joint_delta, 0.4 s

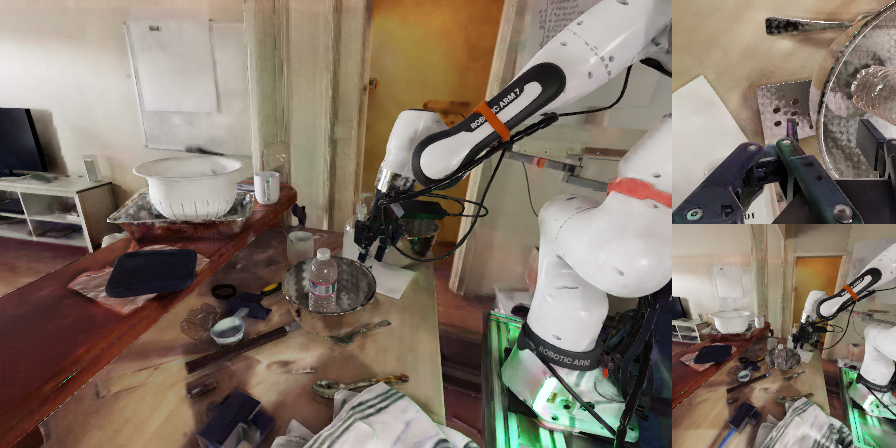R joints 12 -28 -25 -163 -7 147 29, 391 -44 155, 19 11 -98, 55 81 20, 49. Camera 208 626 522, 35 -86 -38, -92 -40 4

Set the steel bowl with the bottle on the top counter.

R511512489508510503492501
